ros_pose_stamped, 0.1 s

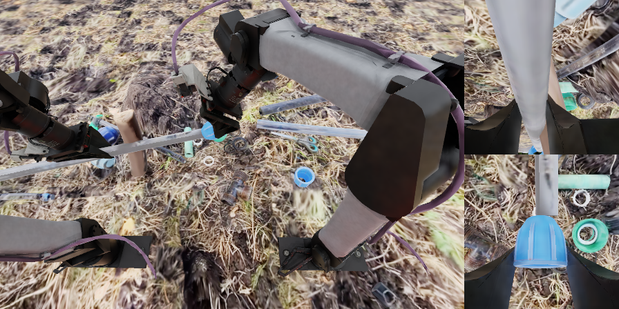R 285 -3 423, -13 63 -77, 98 18 -2, 52. L 239 298 363, 5 -20 -98, 99 16 1, 23. Camera -13 -53 818, 48 1 -88, 1 -100 -1
right_pose: {position: {x: 0.2849, y: -0.0033, z: 0.4225}, orientation: {x: -0.604, y: -0.720, z: -0.211, w: 0.269}}
right_gripper: {position: 0.0518}
left_pose: {position: {x: 0.2388, y: 0.2976, z: 0.3626}, orientation: {x: 0.645, y: 0.758, z: -0.061, w: 0.082}}
left_gripper: {position: 0.0229}

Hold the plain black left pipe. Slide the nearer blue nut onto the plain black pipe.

right_pose: {position: {x: 0.2912, y: 0.0029, z: 0.4236}, orientation: {x: -0.605, y: -0.719, z: -0.215, w: 0.266}}
right_gripper: {position: 0.0362}
left_pose: {position: {x: 0.2360, y: 0.2960, z: 0.3616}, orientation: {x: 0.648, y: 0.755, z: -0.069, w: 0.079}}
left_gripper: {position: 0.0116}
